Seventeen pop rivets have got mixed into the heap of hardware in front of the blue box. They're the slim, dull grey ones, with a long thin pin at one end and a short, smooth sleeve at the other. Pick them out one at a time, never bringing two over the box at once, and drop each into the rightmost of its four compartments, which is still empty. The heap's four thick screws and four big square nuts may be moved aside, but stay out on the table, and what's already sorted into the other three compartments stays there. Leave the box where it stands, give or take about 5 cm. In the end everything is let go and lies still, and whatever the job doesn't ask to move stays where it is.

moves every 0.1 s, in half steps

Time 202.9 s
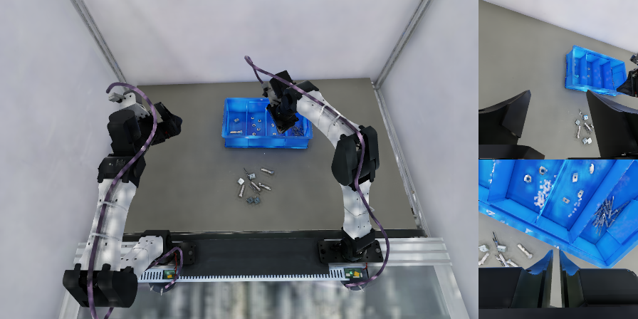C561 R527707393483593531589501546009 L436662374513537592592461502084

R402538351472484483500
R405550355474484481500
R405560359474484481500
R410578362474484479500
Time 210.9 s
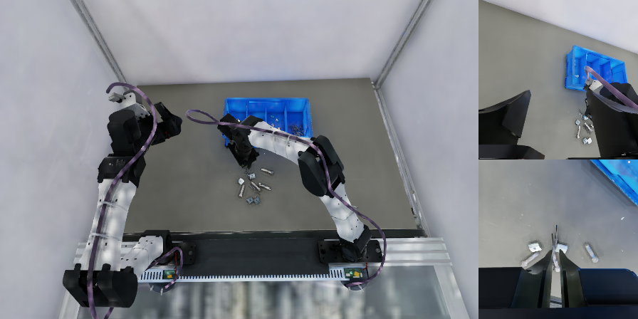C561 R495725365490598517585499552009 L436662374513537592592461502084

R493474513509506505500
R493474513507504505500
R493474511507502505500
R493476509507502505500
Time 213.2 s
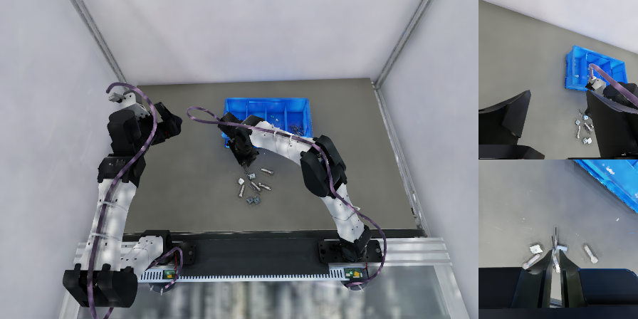C561 R494724367489597521587499550009 L436662374513537592592461502084

R497552506502506504500
R493544509503506506500
R493530509502506504500
R491516511502504504500
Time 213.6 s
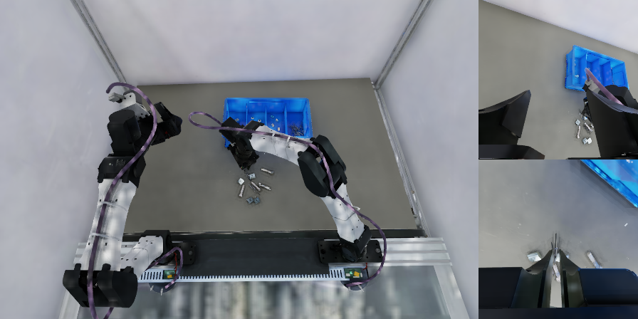C561 R494729367488597522587500549009 L436662374513537592592461502084

R493512507
R498514502
R500514500
R500514500
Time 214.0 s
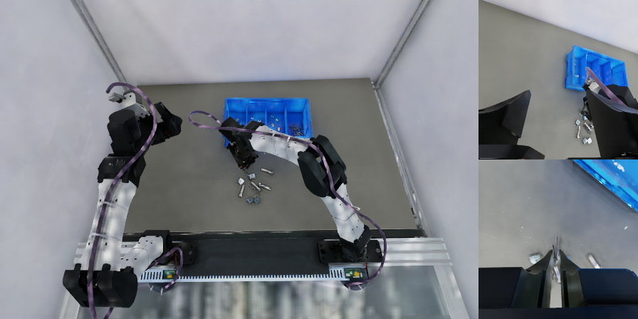C561 R493729367486596523587501548009 L436662374513537592592461502084

R502514500
R502514498
R502514498
R502512500
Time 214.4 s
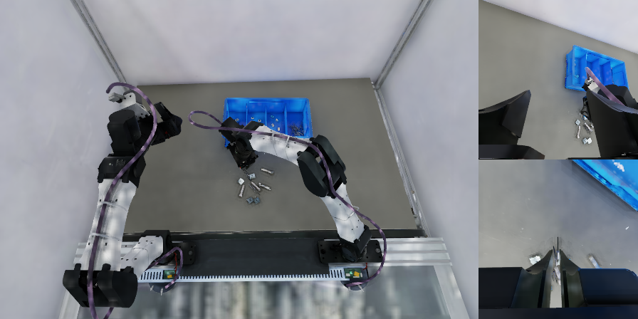C561 R493729367486596523588501548009 L436662374513537592592461502084

R502508500
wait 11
R502506498
R504516496498500496500
R504520496
R506524495
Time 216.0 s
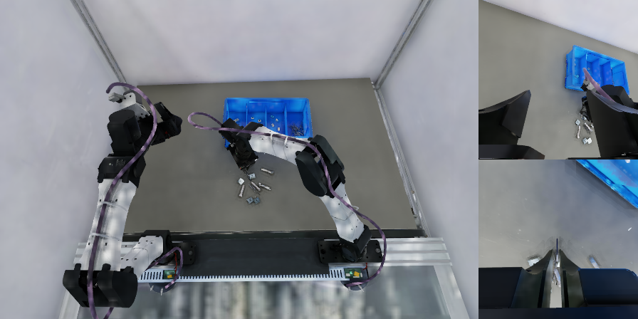C561 R493731367488597522588500547009 L436662374513537592592461502084

R506526495495500494500
R506526495495500494500
R504522496
R504516496
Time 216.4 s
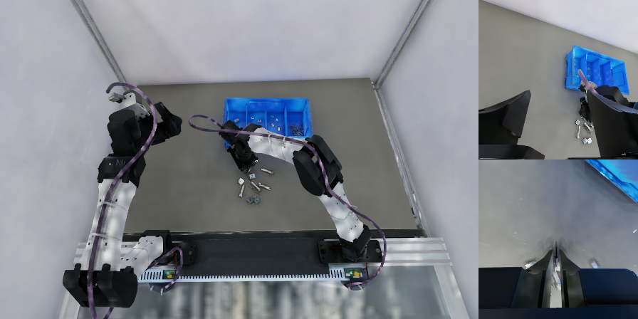C561 R494734367490597520588499548009 L436662374513537592592461502084

R502508498
R502504498
R502504498
R502504498
R502504498
R502504498
R502504500
R502504500
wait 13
R500502500500500500491
